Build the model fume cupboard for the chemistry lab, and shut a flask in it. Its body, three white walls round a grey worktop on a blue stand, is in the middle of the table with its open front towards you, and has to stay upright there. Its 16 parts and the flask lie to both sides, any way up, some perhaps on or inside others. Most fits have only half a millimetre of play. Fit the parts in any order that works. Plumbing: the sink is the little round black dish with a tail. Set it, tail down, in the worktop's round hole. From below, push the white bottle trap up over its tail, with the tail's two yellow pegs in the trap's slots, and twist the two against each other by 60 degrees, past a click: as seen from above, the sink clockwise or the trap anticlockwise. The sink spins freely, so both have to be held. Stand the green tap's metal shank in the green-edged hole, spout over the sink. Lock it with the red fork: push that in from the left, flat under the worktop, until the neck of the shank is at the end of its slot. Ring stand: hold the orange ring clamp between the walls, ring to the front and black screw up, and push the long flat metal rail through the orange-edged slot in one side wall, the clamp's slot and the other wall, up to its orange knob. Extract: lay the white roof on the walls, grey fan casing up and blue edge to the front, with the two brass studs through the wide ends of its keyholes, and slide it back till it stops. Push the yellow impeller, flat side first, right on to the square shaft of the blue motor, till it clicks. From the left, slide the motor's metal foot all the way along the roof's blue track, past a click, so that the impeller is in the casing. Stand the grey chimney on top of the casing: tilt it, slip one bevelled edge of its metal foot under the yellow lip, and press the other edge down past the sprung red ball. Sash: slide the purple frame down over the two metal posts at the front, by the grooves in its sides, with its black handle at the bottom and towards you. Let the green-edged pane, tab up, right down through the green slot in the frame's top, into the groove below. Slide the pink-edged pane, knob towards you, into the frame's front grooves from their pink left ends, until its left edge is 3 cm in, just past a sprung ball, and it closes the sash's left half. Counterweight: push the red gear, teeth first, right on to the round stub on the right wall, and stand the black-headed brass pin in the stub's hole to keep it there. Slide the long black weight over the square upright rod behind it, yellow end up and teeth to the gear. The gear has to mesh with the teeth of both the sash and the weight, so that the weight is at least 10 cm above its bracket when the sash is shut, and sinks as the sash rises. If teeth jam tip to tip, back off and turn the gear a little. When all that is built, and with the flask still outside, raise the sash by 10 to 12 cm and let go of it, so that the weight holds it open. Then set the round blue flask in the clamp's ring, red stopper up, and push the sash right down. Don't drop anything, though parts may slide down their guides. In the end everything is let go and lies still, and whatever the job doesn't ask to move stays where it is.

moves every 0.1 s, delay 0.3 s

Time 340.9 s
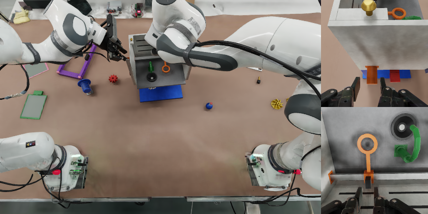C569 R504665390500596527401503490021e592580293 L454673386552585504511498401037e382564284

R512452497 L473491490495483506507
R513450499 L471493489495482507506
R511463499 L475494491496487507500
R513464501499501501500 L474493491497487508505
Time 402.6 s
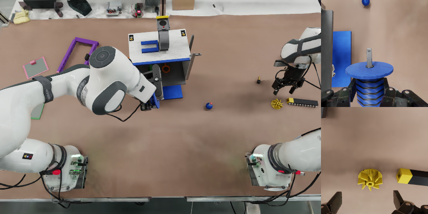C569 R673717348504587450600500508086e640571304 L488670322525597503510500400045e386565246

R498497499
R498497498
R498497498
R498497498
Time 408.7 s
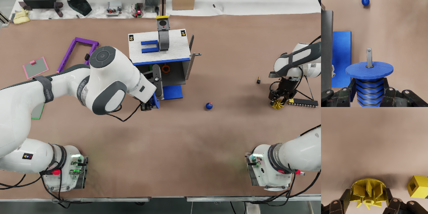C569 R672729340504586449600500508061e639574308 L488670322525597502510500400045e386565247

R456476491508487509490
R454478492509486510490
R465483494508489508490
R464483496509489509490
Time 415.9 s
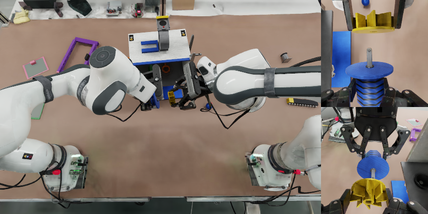C569 R509662323429570496487493599060e639561270 L488670322525597502510500400045e386565247

hold
R502498498
R502497498
R502497498
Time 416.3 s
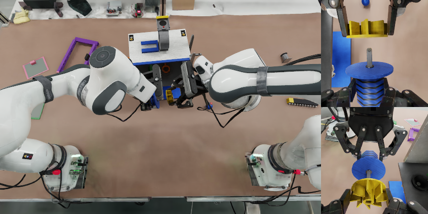C569 R508664324430571497488492599060e636561270 L488670322525597502510500400045e386565247

R502497498
R502497498
R502497498
R502497498
R502497498
R499498498
R497500497
R495502497
R493503498
R491504499
R490505501
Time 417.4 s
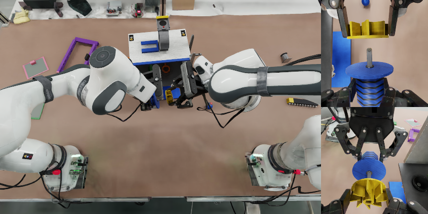C569 R507663324429570497488492599060e636561270 L488670322525597502510500400045e386565247

R491506502
R492507503
R493508504
R494508504
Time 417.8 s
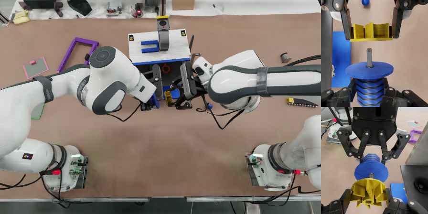C569 R506662322428570496487493599060e636561270 L488670322525597502510500400045e386565247

R494508505
R494508504
R495507504
R497504503
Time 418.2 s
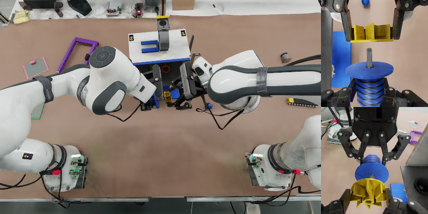C569 R506663322428570496487492599060e635561270 L488670322525597502510500400045e386565247

R499501502
R500499500
R501497499
R502497499
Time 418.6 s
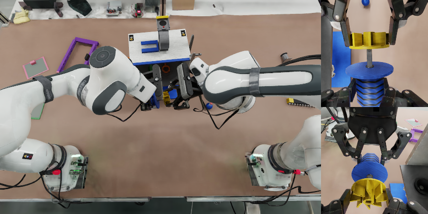C569 R504665324430571497488492599060e632561271 L488670322525597502510500400045e386565247

R502497499
R502498499
R502498499
R502498499
R502498499
R502498499
R501498499
R500498498
R499498498
R498499498
R498500498
R497500499
R496500499
R495501499
R492502499
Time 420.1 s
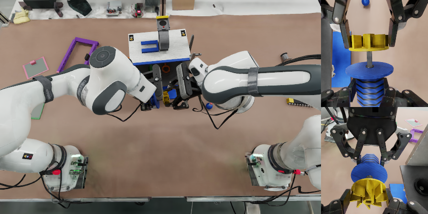C569 R504665323429571497488492599060e632561271 L488670322525597502510500400045e386565247

R489503499
R489503499
R489503499
R489503500
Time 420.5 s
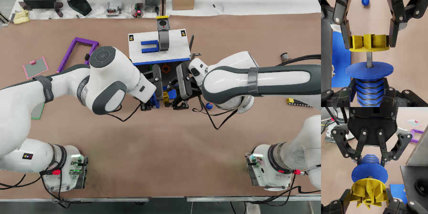C569 R503665323429570497488492599060e632561271 L488670322525597502510500400045e386565247

R489503500
R489502500
R490501500
R492500499 L502499501
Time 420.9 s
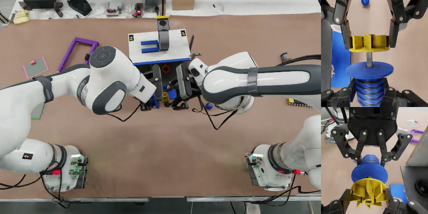C569 R503665323429570497488492599060e631561271 L488670321524597502510500400045e386565247

R493499499 L503498500
R495498498 L504497500
R495498498 L505496499
R495497498 L505496500
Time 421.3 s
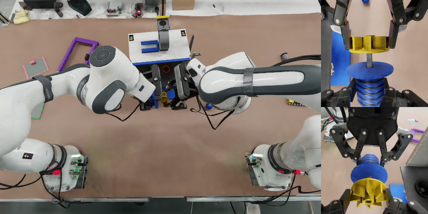C569 R502666324430571497488492599060e629562271 L487671322524597501510499401045e386565247

R495497498 L505496499
R495497498 L505496500
R495497498 L505496499
R495497498 L505496500
R495497498 L505496500
R495497498 L505496499
R495497498 L505496499
R498498498 L505496500
R501498499499500501490 L505496500
R504499500 L505496500
R507499501498500501490 L505496499
R507499501 L505496500
R506499500 L505496499
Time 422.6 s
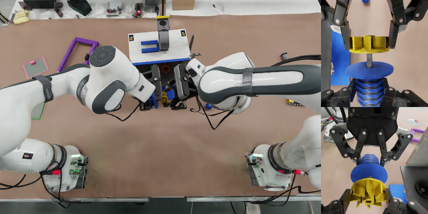C569 R502666323429571497488492599060e629562271 L487671322524597501510499401045e386565247

R507500500 L502498499
R509502500 L499501498
R510503501 L497502498
R510503501 L497503498
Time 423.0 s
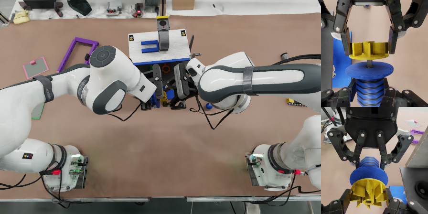C569 R501665323429570497488492599060e629562271 L489670322525597503510500400045e386565247

R510503501 L497503498
R510503501 L497503499
R510503502 L497502499
R510502502 L497502500
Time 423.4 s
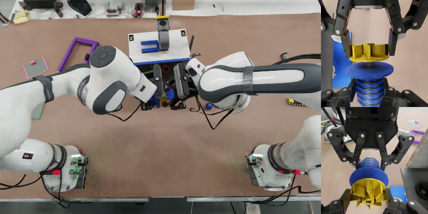C569 R501665323429570496488493599060e629562272 L489670322525597503509500400045e386565247

R509502502 L497502499
R508502502 L498502499
R506502501 L499501499
R503501501
